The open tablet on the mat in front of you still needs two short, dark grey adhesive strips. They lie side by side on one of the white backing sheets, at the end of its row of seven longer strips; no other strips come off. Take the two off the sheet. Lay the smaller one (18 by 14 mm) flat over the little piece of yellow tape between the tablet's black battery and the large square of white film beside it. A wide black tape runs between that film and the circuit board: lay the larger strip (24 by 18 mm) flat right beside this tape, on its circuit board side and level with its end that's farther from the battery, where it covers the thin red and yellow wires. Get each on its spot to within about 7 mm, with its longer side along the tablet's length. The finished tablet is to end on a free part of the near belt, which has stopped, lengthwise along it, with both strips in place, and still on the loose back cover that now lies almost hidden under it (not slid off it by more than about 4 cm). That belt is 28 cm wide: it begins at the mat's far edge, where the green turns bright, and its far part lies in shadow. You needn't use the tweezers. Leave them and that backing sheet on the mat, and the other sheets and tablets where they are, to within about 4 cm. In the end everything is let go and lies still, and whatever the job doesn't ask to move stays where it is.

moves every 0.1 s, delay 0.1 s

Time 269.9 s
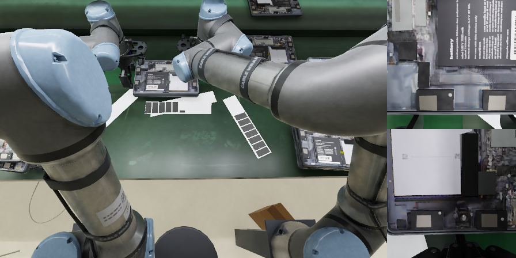C565 R507683390493600500499500600000 L439687389507600500501499400088

R495497524500500501500 L505499526
R495498524 L505500526
R495498524 L506500526
R495498524 L506500526
R496498523 L506500524
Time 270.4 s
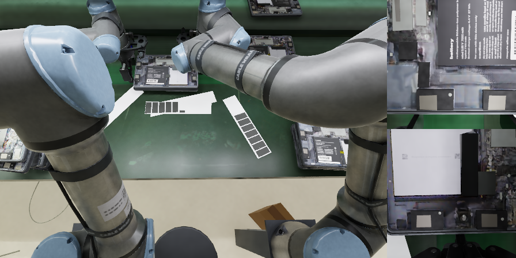C565 R507683397493600500499500600000 L438687397507600500501499400088

R496498523 L506500524
R496498523 L506501524
R496499523 L506501525
R495499524 L506501525
R495499524 L506501526
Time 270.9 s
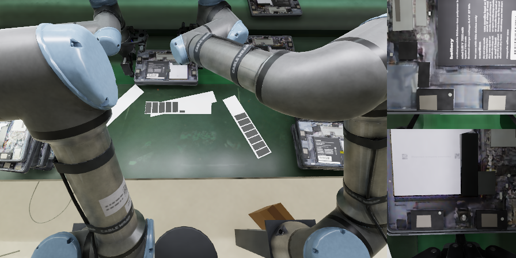C565 R507684404493600500499500600000 L438687404507600500501499400088

R495499524 L506501526
R495499524 L506501526
R495499522 L506501524
R496501522 L506503523
R496502522 L506505523
